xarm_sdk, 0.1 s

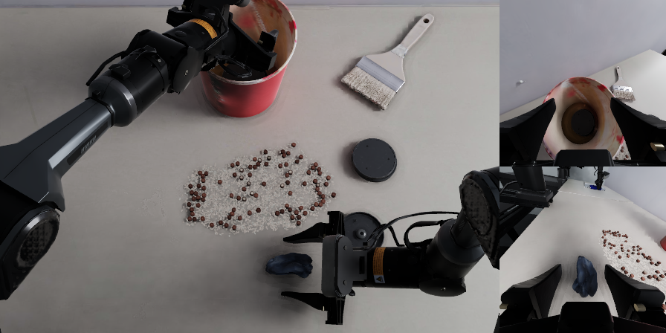R 188 -67 25, 11 87 -48, 99 -6 13, 75. L 509 7 198, 73 -42 -54, -50 -87 0, 93. Camera -2 -8 850, 40 1 -92, 0 -100 -1
right.set_servo_cartesian([187.8, -66.9, 24.7, 165.2, -60.1, 99.4])
right.set_gripper_position(637)
left.set_servo_cartesian([509.0, 6.9, 198.3, 179.9, -57.3, -29.6])
left.set_gripper_position(792)

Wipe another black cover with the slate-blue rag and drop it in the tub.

right.set_servo_cartesian([187.9, -66.7, 24.8, 165.0, -60.1, 99.7])
right.set_gripper_position(668)
left.set_servo_cartesian([508.9, 10.5, 189.0, 180.1, -55.7, -29.7])
left.set_gripper_position(798)
